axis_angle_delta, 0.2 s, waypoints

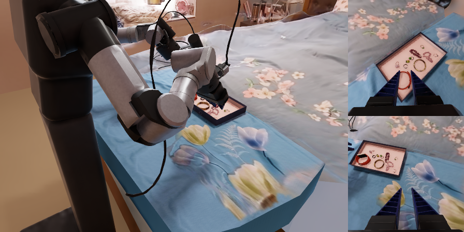R 433 -240 152, 60 16 -78, 26 -96 0, 29. L 550 47 115, 54 -45 -71, -64 -77 1, 32. Camera -190 -859 695, 47 68 -56, 83 -56 0

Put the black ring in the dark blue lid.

right position: 0.0 0.0 0.0; gripper: 2.9
left position: -1.9 1.4 2.4; rotation: -0.01 -0.83 -0.56 0.6; gripper: 3.2
